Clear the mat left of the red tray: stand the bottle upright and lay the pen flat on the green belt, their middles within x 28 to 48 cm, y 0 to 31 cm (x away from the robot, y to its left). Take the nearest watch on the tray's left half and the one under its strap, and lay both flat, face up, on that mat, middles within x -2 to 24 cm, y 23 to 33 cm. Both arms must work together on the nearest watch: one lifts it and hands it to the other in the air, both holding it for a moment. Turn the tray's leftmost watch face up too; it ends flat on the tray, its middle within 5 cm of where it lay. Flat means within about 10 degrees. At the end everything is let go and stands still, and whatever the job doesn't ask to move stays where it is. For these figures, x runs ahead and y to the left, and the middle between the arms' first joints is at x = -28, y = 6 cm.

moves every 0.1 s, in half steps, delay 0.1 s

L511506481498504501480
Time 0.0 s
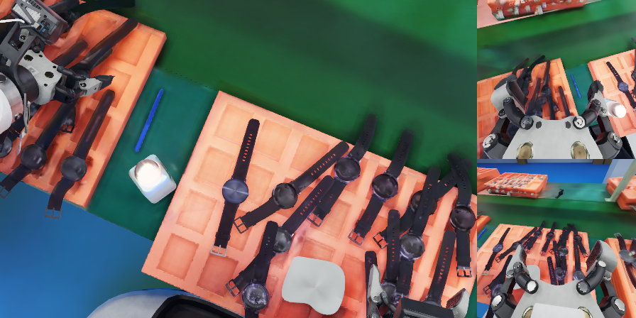C579 R566744257525525594597502474121e537720121 L444744340550559563579499439120e397734227

L523512460497506504480
L544524425494512505487
L559532402492518506500
L565536391493520508500
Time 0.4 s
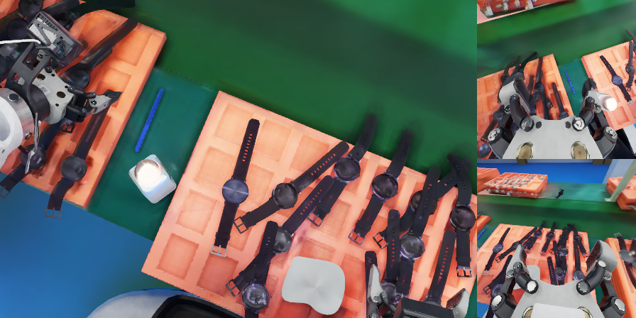C579 R566744257525525594597502474121e537720121 L451748327552563557574500433101e397734220

L564536389493518508500
L566534388492518506500
L566534388492520506500
L551526413494516505500
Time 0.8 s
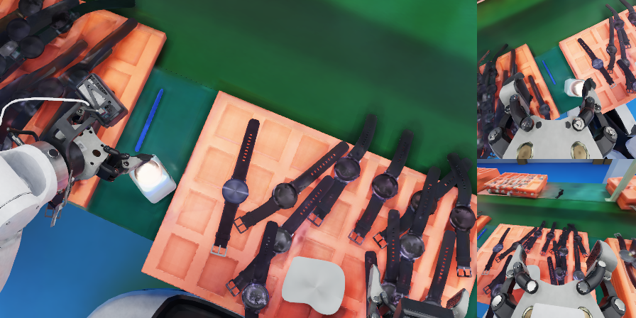C579 R566744257525525594597502474121e537720121 L464755306555569547565501424100e397733209

L538518437495510503500
L520508468
L507502488
hold
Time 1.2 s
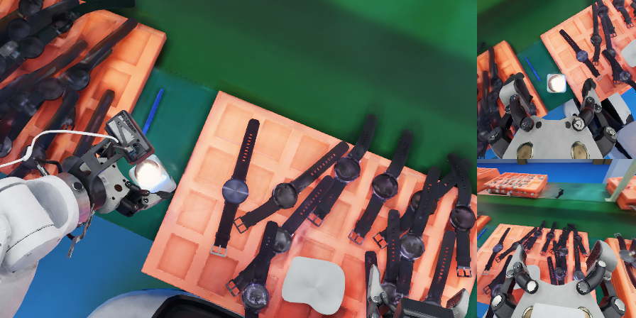C579 R566744257525525594597502474121e537720121 L469757298556571543561500421100e397732203

hold
L502526499
L502554499500502500500
L502582495
L500590496
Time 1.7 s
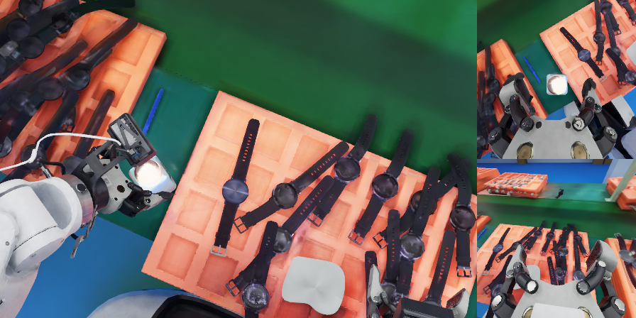C579 R566744257525525594597502474121e537720121 L469765299557570544561501421100e396731202

L499574494
L498556492
L500528496
L500512496
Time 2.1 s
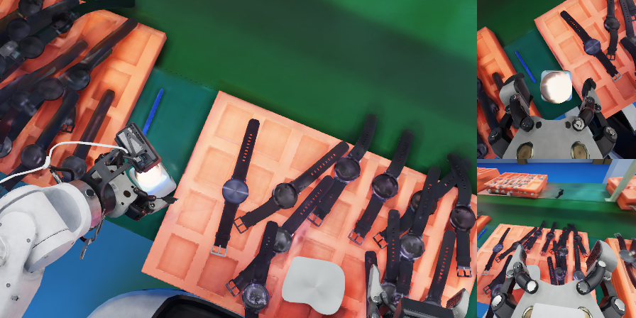C579 R566744257525525594597502474121e537720121 L469777298556570543561500421100e396731201

hold
hold
L501500497500502500460
L502500499500500500460
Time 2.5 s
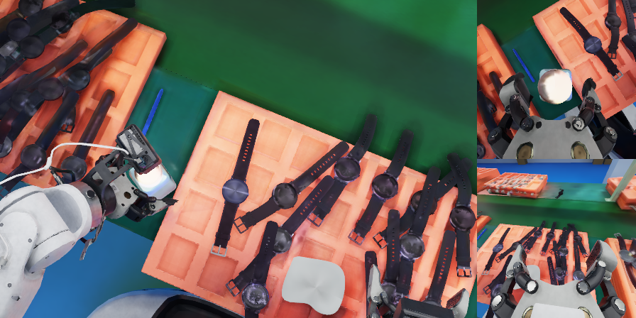C579 R566744257525525594597502474121e537720121 L469777298557570543560500420088e396731201

L500500500500500500460
L500500500500500500475
L500500500500500500485
L500500500500500500486
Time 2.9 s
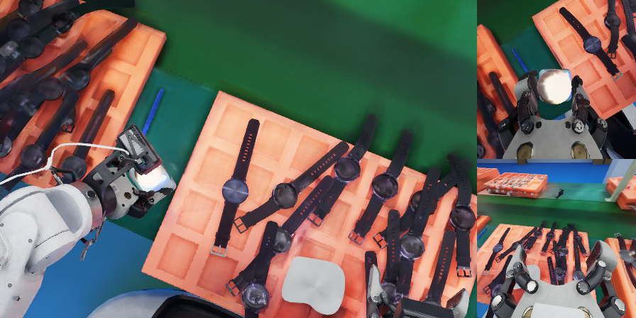C579 R566744257525525594597502474121e537720121 L469777298556570543560500420059e396731201

L500500500500500500486
L500476500
L500454500
L508428525
L515420548
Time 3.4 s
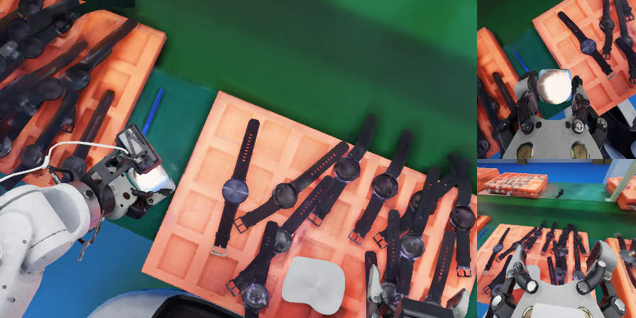C579 R566744257525525594597502474121e537720121 L469771298556572541560499420059e398732205

L529438592
L538466619
L542484631
L543488630
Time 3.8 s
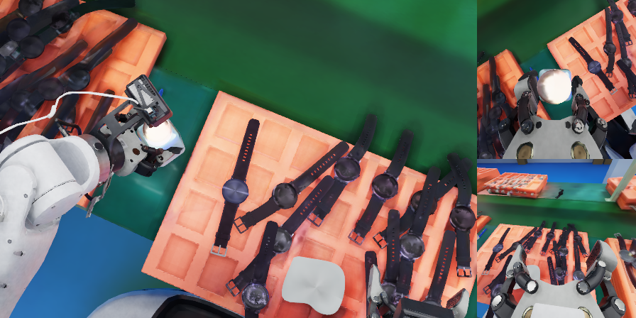C579 R566744257525525594597502474121e537720121 L476763318556571542561500420059e405736223

L544492627
L544492627
L545492629
L543490630
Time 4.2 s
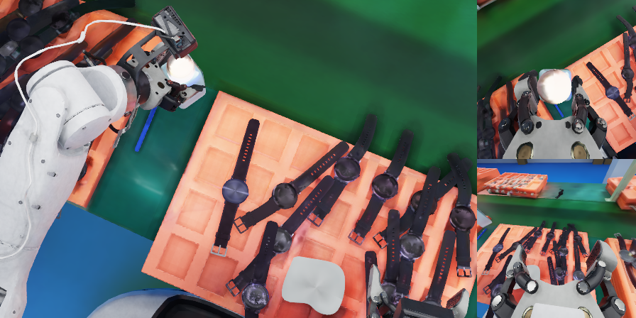C579 R566744257525525594597502474121e537720121 L485763344556571542560500420059e416733247

L543492628
L542494627
L539512612
L534530597
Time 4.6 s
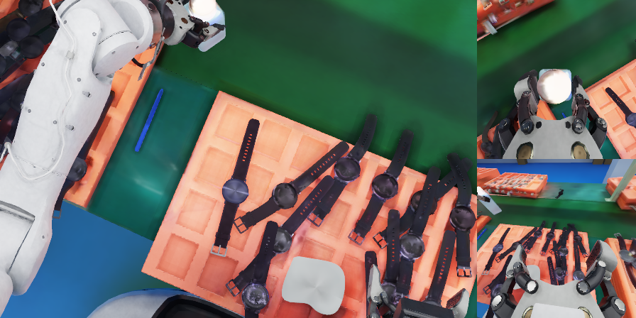C579 R566744257525525594597502474121e537720121 L493764369557570543561500420059e425722267

L521554552
L508564516
L504552498
L503532496
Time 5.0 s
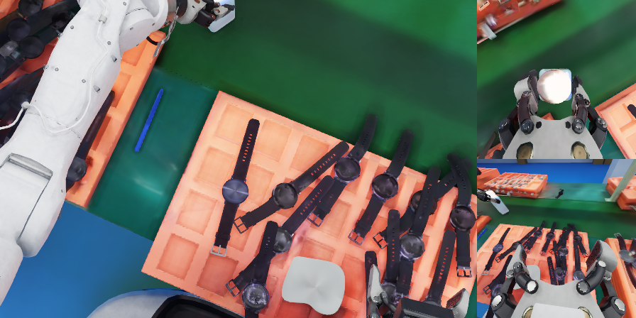C579 R566744257525525594597502474121e537720121 L494776375556571543561500420059e431713276

L505506502
hold
hold
hold
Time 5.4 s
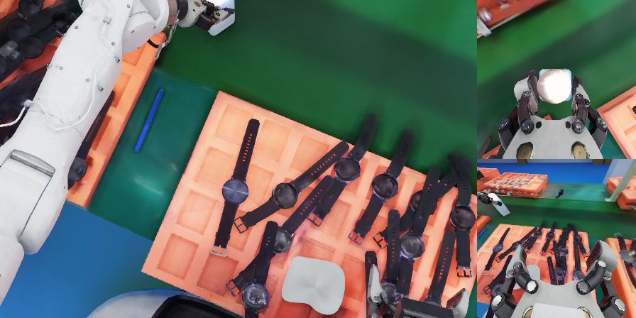C579 R566744257525525594597502474121e537720121 L495776375557570543560500420059e431712277

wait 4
L502502499500500500518
L502502499500500500518
L502500499500500500513
hold
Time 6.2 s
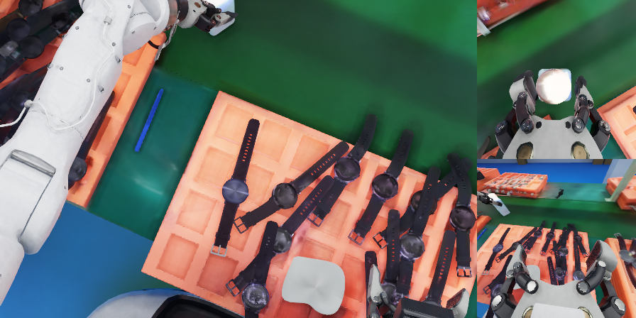C579 R566744257525525594597502474121e537720121 L495777375557570543560500420075e431712276

hold
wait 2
L481498485
L461494470
L427500442497494504500
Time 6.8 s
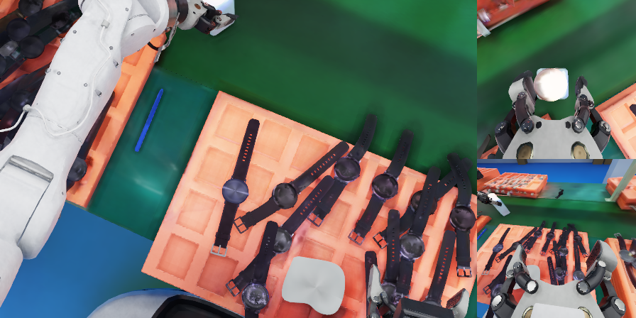C579 R566744257525525594597502474121e537720121 L492776372557570543560500420075e427718271

L408502420494490505500
L414514397487476511500
L425522387481466516500
L447524377478464515500
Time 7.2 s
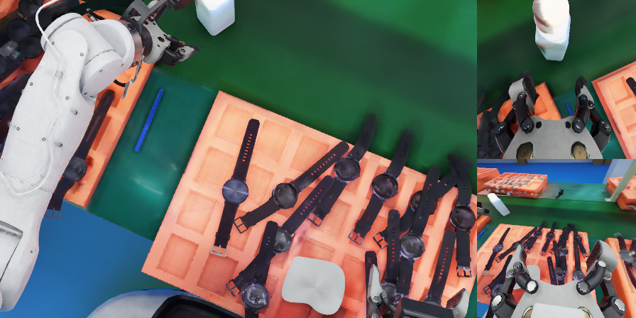C579 R566744257525525594597502474121e537720121 L476778353543579544573498431075e418731253

L448526379478460515500
L449528378477460516500
L449528378477460516500
L462522405482470513500
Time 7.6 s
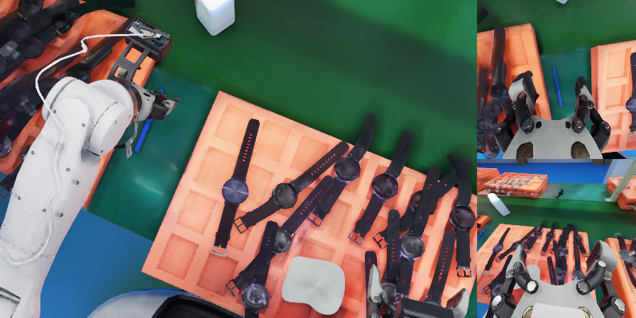C579 R566744257525525594597502474121e537720121 L465783332522589540589499454075e417737237

L477516429486480509500
L488508466493490504500
L498504487
hold
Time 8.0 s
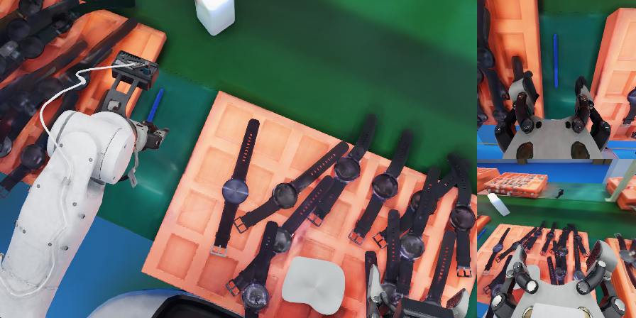C579 R566744257525525594597502474121e537720121 L461785320513593535594500465075e418738228

hold
L499506498500500500460
L499512498500500500460
L499514498500500500460
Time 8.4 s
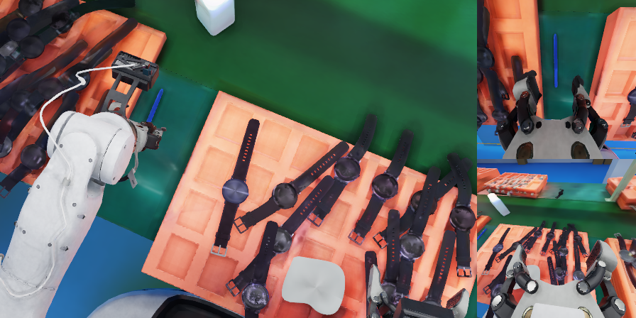C579 R566744257525525594597502474121e537720121 L461786320513593536594500465044e418738228

L499516498500500500476
L500516500500500500488
L501516497
L501516497
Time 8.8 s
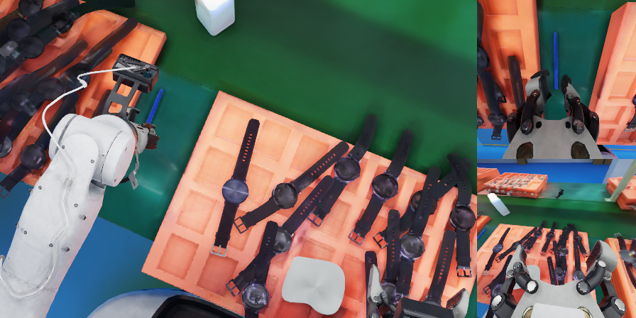C579 R566744257525525594597502474121e537720121 L460789320513592536594500466020e418738227

L501516497
L499516498
L499516498
L501516497
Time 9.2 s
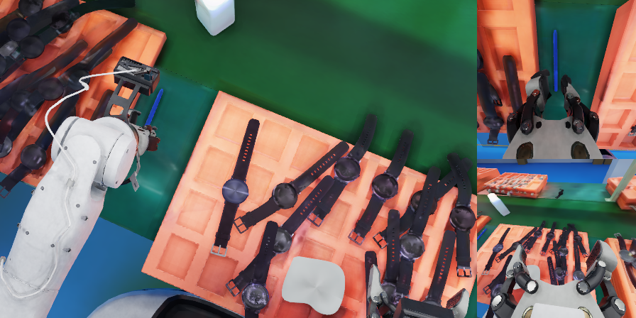C579 R566744257525525594597502474121e537720121 L460791320513592536594500466020e418738227

L502514499
L502514499
L500516500
L502512499
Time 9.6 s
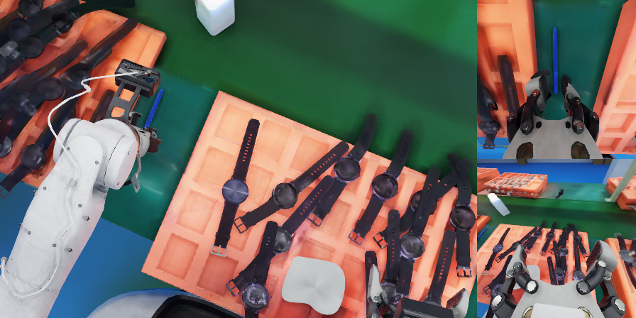C579 R566744257525525594597502474121e537720121 L460794320513593536594500466020e418738227

L501512497
L502512499e491500504
L499514498e489500505
L496512502
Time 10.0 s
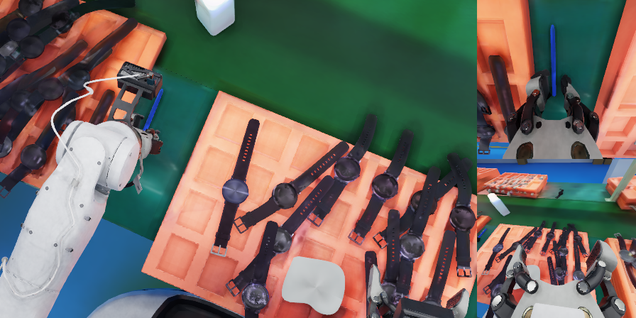C579 R566744257525525594597502474121e537720121 L461796320513592536594500466020e417738227

L500500500
L500500500500500500500
hold
hold
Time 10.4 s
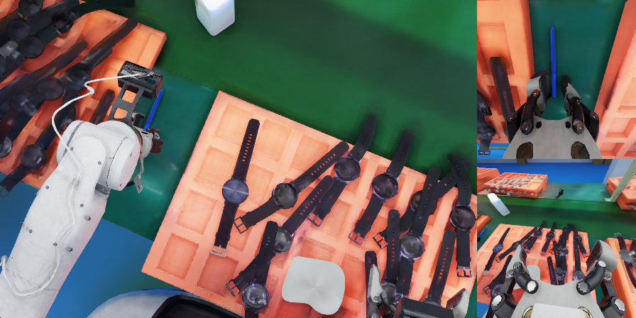C579 R566744257525525594597502474121e537720121 L461796320514592536594500466020e417738227

hold
hold
L498502501500500500480
L498502501500500500480
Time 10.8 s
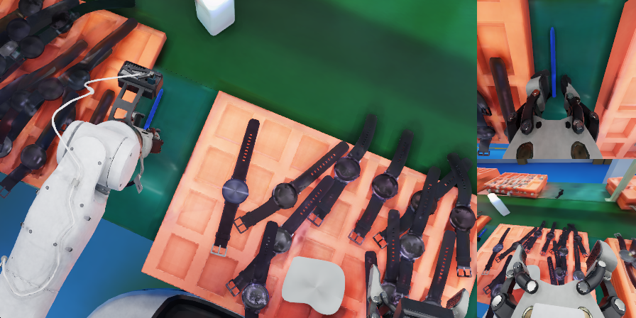C579 R566744257525525594597502474121e537720121 L462796320514592536594500466015e417738227

L498500501500500500491
L498500501500500500495
L498500501500500500495
L498500501500500500495
L500474500
L500448500
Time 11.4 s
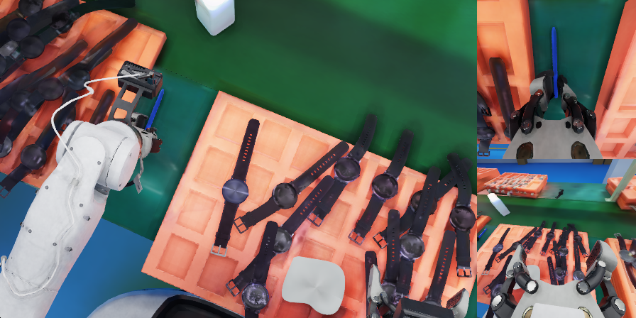C579 R566744257525525594597502474121e537720121 L461795319513593535594500465006e417738228

L520416513502502499495
L536400525502504499495
L583428546504512498495
L618466560504518498495
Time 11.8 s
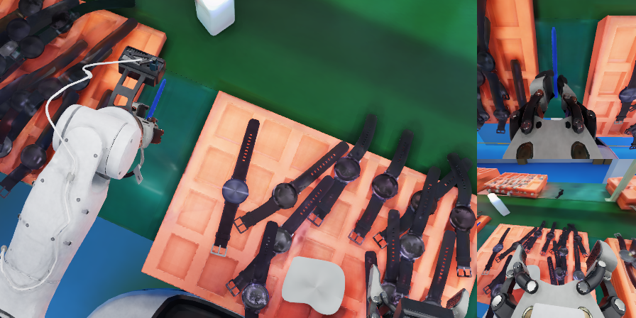C579 R566744257525525594597502474121e537720121 L468780324514592535593500462006e422736235

L634490561502520499495
L632492565502518499495
L631492563500520500495
L630490561500520500495
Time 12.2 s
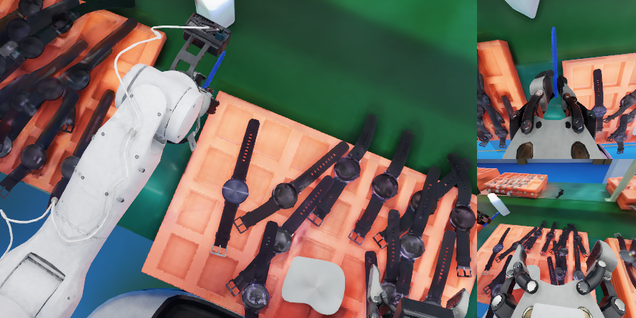C579 R566744257525525594597502474121e537720121 L493780336519592533587500450006e436729251

L615512553499516498495
L599536547500514500495
L553566523498508501495
L520578504
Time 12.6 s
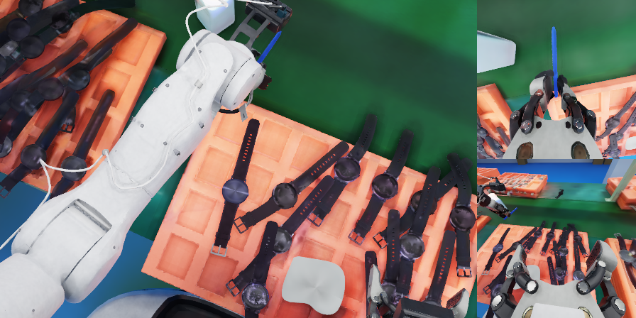C579 R566744257525525594597502474121e537720121 L512787346523592532582500442006e449718264

L503564496
L505534496
L509506500
L506500499
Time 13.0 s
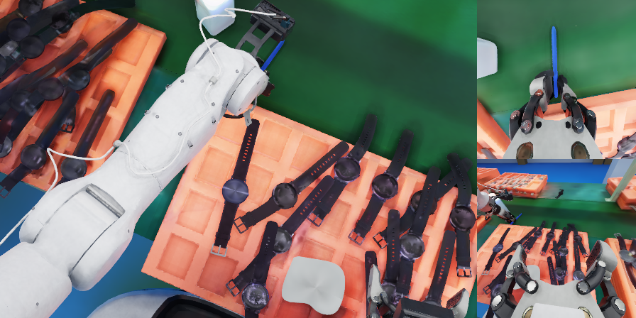C579 R566744257525525594597502474121e537720121 L512796346522592531582500442006e452713267

L505498497
L505498497
L505498497
L505498497
L504498498
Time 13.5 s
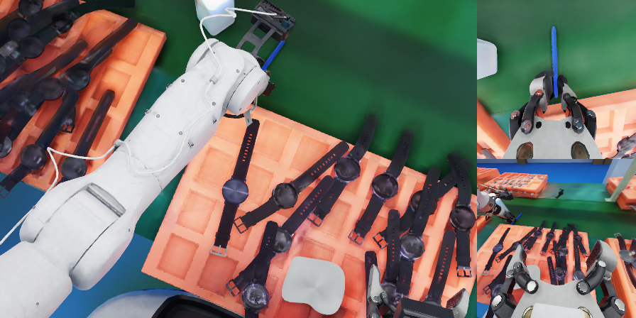C579 R566744257525525594597502474121e537720121 L512796346522592531582500442006e452713267

hold
hold
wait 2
L502500499500500500521
L500500500500500500521
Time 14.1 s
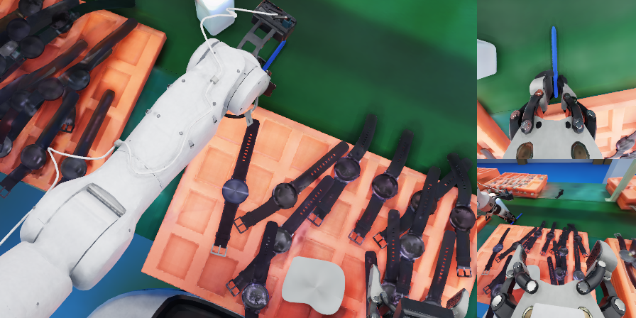C579 R566744257525525594597502474121e537720121 L513796346523592531582500442009e452713267

L500500500500500500516
hold
hold
hold
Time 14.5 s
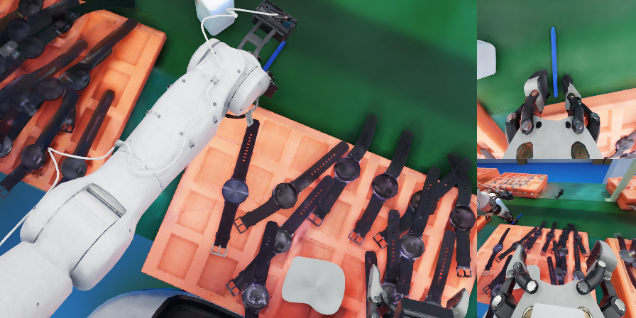C579 R566744257525525594597502474121e537720121 L513796346523592531582500442026e451714266

hold
L496478497
L495454494
L489420478
L483400461504498498500
L480422427505492493500
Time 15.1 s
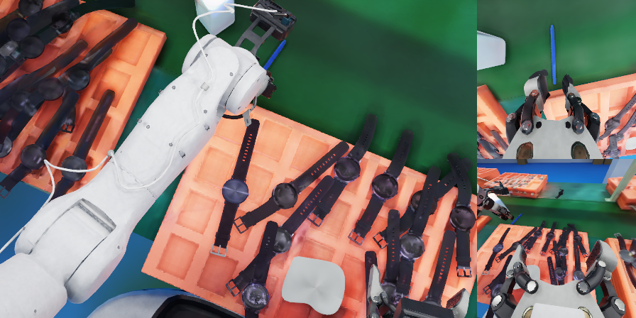C579 R566744257525525594597502474121e537720121 L511781340522593530582499443026e446722258

L477452398505486488500
L474482373501486488500e438566397
L478488368501486488500e438552395
L474490370504488489500
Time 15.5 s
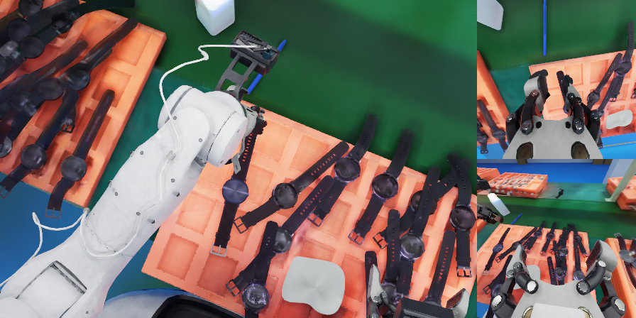C579 R566744257525525594597502474121e537720121 L505774318526590535588494452026e437733240

L474490370502488490500
L474494368500486491500
L475498367502486490500
L476524374500488496500
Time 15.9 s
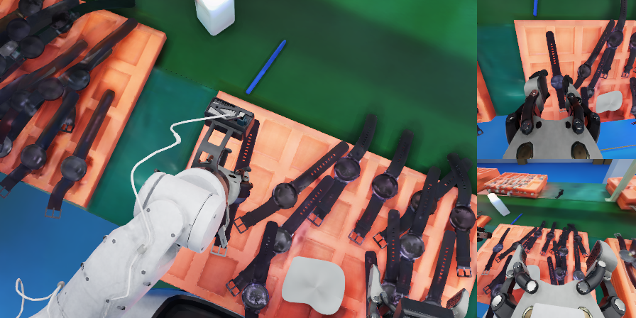C579 R566744257525525594597502474121e537720121 L500772293528587541592488462026e427737219

Re500500500 L486526422e463494447
L486536427498494505500
Re500500500 L490520456502496504500e473496477
Re500500500 L499514470e475500503
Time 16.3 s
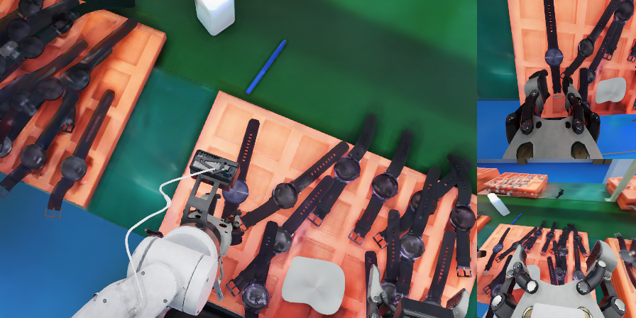C579 R566744257525525594597502474121e537720121 L497778277525588541594489467026e420737207

L494516483502498504500
Re500500500 L497514486e487500502
Re500500500 L498510487e484502517
L495516485499498503500
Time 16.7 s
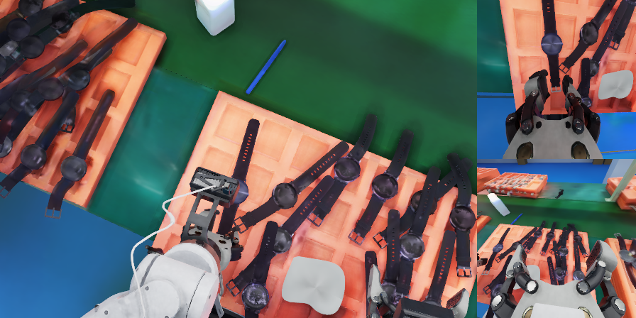C579 R566744257525525594597502474121e537720121 L496780275523588541594491468026e417736207

L497514486
L499508489
hold
hold
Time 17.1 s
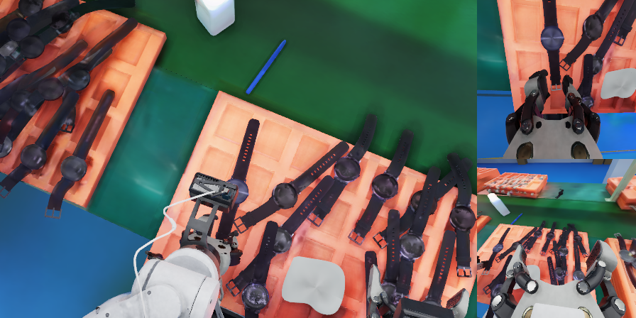C579 R566744257525525594597502474121e537720121 L496782274522589541595491469026e415737207

hold
L502506499501500506514
Re500500500 L502506499501500506514e502504517
L505508497499502507509
L501510502501502511500
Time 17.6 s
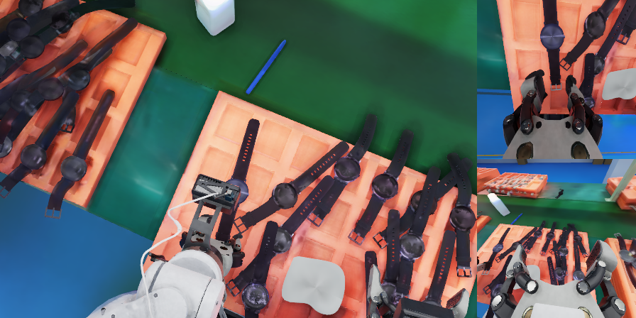C579 R566744257525525594597502474121e537720121 L496783273518589541595495469039e417737209

L503512501501502511500
L505512497501500511500
L504510498500500509500
L505510497
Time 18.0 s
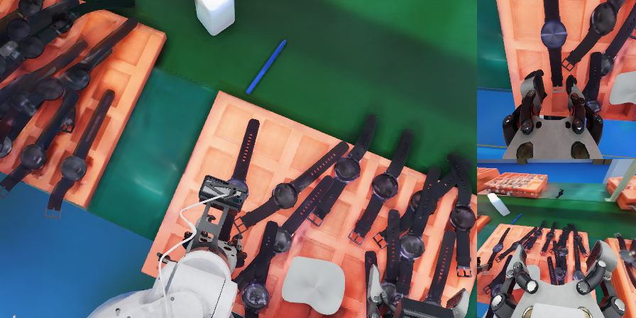C579 R566744257525525594597502474121e537720121 L496786273511590541595503469040e419737211

L504512503
L503510501
L501508502
L501510502
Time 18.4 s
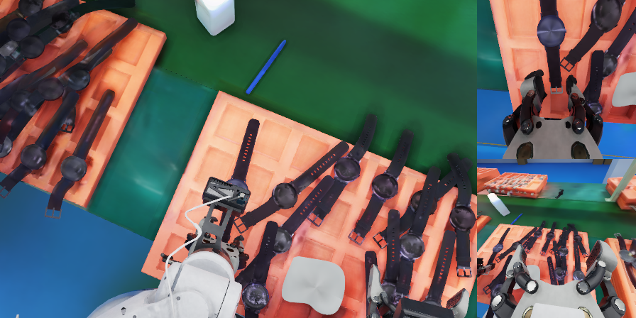C579 R566744257525525594597502474121e537720121 L496788273511590541595503468040e419737211

L501512502
L498512501
L500500500
hold
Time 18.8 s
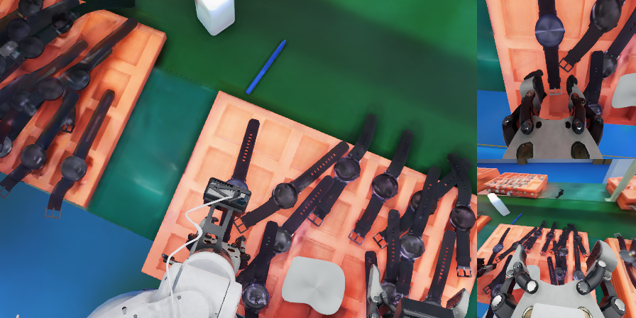C579 R566744257525525594597502474121e537720121 L497789273511590541595503468041e419737211

L500500500
hold
hold
R500500500500500500460 L500500500499500498467
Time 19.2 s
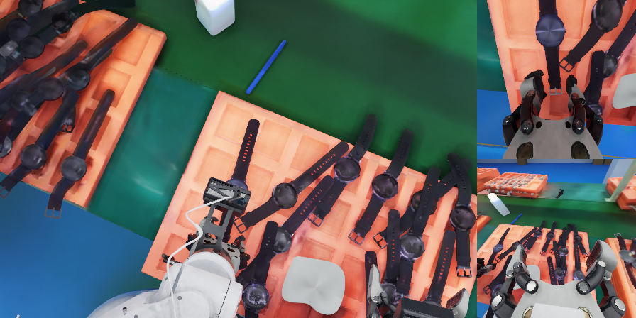C579 R566744257525525594597502474121e537720121 L496789273511590542595503468041e419737211

R500500500500500500460 L500500500499500498467
R500500500500500500460 L500500500500500500478
R500500500500500500476 L498500501500500500490
R500500500500500500488 L500500500500500500490
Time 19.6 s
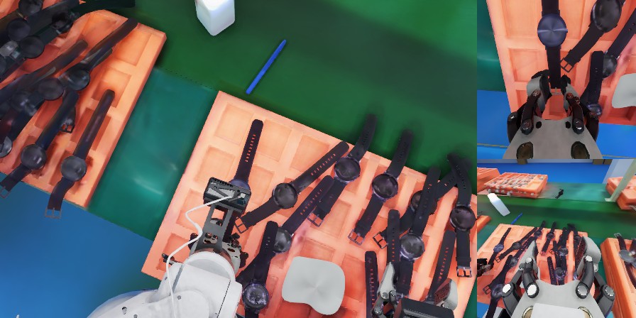C579 R566744257525525594597502474074e537720121 L496789273511590541595503468018e419737211

L500500500500500500490
hold
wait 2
R489502505500496509500 L501476502501500488490
R479504512501492515500 L503450505500500478490
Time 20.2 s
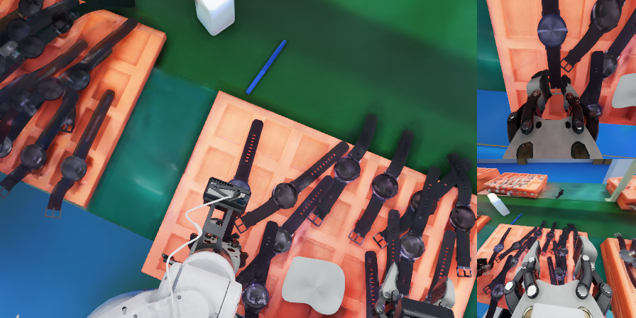C579 R565745257523526594597504475066e538721122 L497787273514590541595500468018e418737210

R462506523502486526500 L499436512495498467490
R446510531501482538500 L497432512489498459490
R442510535500480542500 L489438514486498458490e466490467
R441510538503478543500 L487446515483496457490e474488466
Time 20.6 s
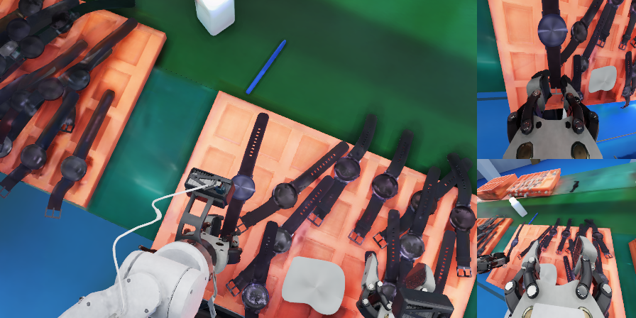C579 R555747263504529596595529487066e539724125 L498774274540586533590471468018e411736207

R442510537503478543500 L486454513480496459490
R442512537500480542500 L486458516479498461490
R441510538500480542500 L487464515479500461490
R440510536501478544500 L487468515479500461490
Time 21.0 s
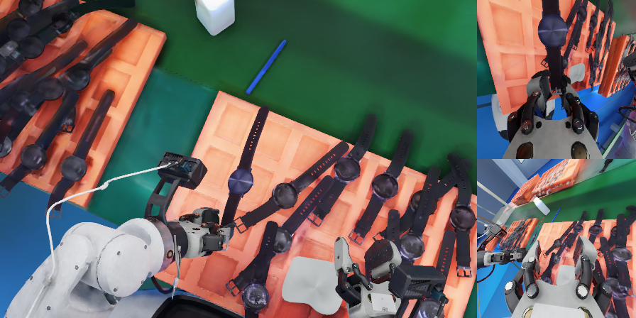C579 R542749270480525595581558502066e541730133 L498765275565573519576439475018e409735202

R440510536501478544500 L489472514477500462490
R442512537501480544500 L488478512475500463490
R441510538501478544500 L491480513475502463490e491502513
R441512538501478544500 L494478514477502462490e485504523
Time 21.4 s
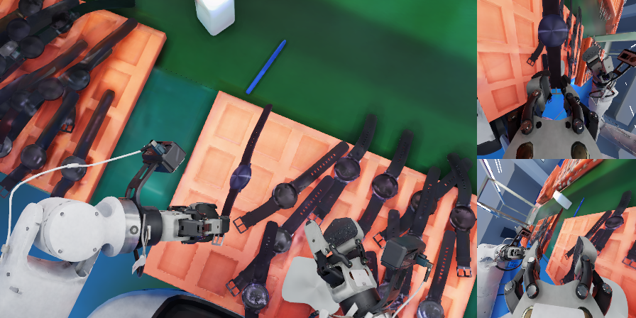C579 R530751277458514590557581514066e542736144 L497758275585553505553416487018e409734202

R441510538501480544500 L491482513478502464490
R439512539501480544500 L492482511475504463490
R441512538500478542500 L495482512474504461490e490506529
R442512537500478542500 L495480513475504463490e481504534
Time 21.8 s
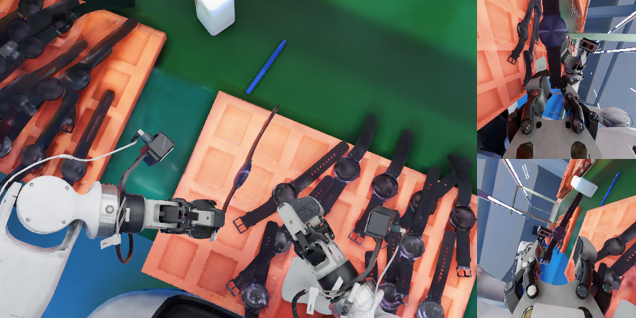C579 R517754284442497582525595521066e541740156 L497753277597525495525403502018e409735206

R456508528502484532500 L494492510480504472490
R468508522500490522500 L497492508485502478490
R486504511498496510500 L498494505492500488490e486500516
R494500505 L501498502e481498511
